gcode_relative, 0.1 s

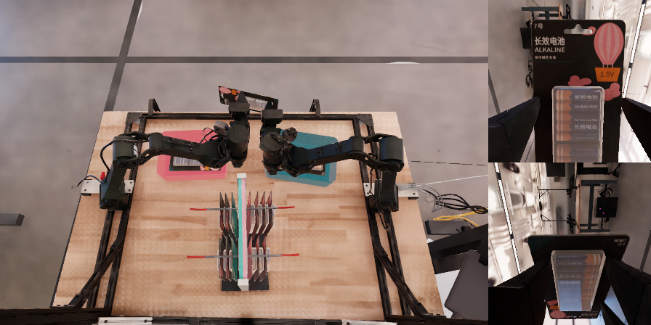R 244 -65 239, 100 4 -1, -1 0 -100, 50. L 266 20 239, 100 -4 -1, 1 0 100, 79. Camera -312 -7 1026, 42 2 -91, 1 -100 -1

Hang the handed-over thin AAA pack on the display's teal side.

T1 G91 G1 X0.0 Y0.0 Z0.0 A0.0 B0.0 C0.0 S7.8
T2 G91 G1 X0.6 Y0.3 Z0.0 A0.0 B0.0 C0.0 S39.1
